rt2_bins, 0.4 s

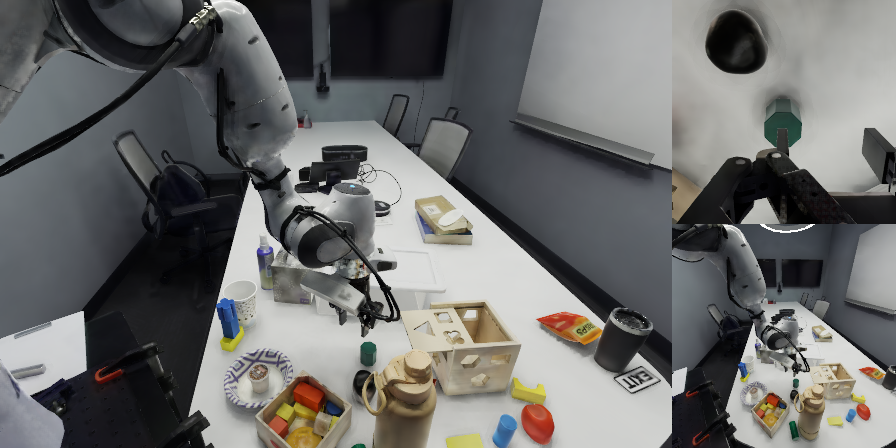R 573 -99 105, 2 -2 -100, -13 99 -2, 58. Camera 153 -473 664, 62 64 -46, 71 -70 0

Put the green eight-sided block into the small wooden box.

0 134 120 121 127 128 126 87
